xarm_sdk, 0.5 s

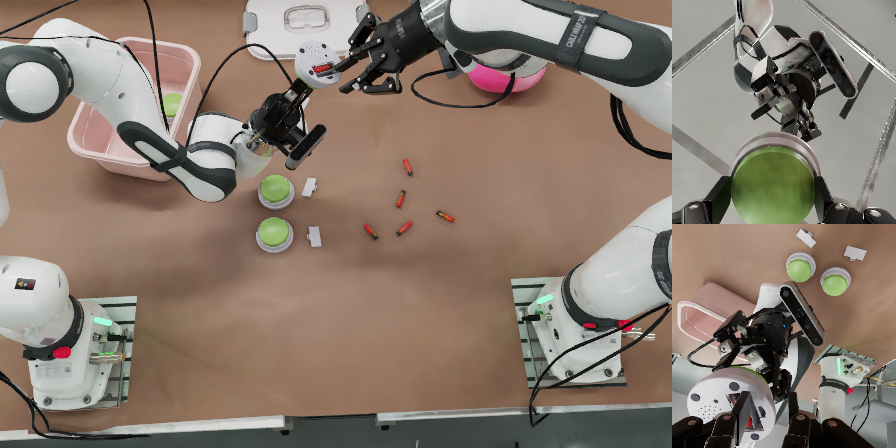R 308 -59 438, -2 75 -67, -95 -22 -22, 31. L 338 -4 415, 1 -50 86, 80 -51 -31, 67. Camera -272 -23 1195, 39 -1 -92, -5 -100 -1
right.set_servo_cartesian([307.7, -59.5, 438.1, -161.5, 45.4, -63.6])
right.set_gripper_position(315)
left.set_servo_cartesian([338.5, -4.4, 414.6, -19.6, 23.5, -130.8])
left.set_gripper_position(672)

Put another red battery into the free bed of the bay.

right.set_servo_cartesian([267.8, -174.3, 302.5, -153.6, 10.3, -18.4])
right.set_gripper_position(314)
left.set_servo_cartesian([344.0, 4.6, 412.5, 13.4, 27.0, -61.1])
left.set_gripper_position(278)
